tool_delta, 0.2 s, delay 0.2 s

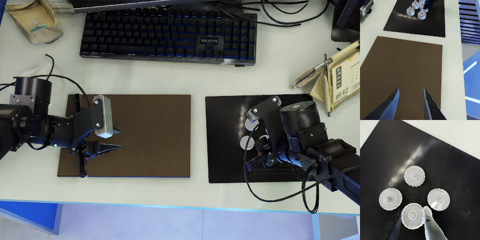R 166 830 295, -26 85 45, 87 1 50, 29. L -159 768 281, 78 62 11, 16 -2 -99, 32. Camera 861, -3 92 39, 100 3 0

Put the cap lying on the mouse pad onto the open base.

R493501501499501501489 L500500500500500500501
